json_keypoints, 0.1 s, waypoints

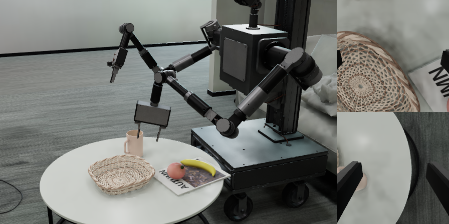R 626 -322 319, 41 27 -87, -5 -95 -32, 50. L 557 75 145, 16 -12 -98, -92 34 -19, 82. Camera 1035 1678 878, -32 -88 -34, -94 34 0
{"right": {"points": [576.7, -354.5, 423.2, 628.0, -288.7, 330.2, 624.5, -355.2, 307.7]}, "left": {"points": [537.8, 88.8, 262.8, 510.4, 92.0, 135.4, 603.8, 57.3, 154.9]}}

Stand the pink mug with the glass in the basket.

{"right": {"points": [575.3, -351.4, 420.2, 626.5, -285.8, 326.9, 623.0, -351.8, 304.6]}, "left": {"points": [543.2, 64.5, 280.1, 513.0, 74.5, 153.7, 603.8, 31.4, 169.5]}}
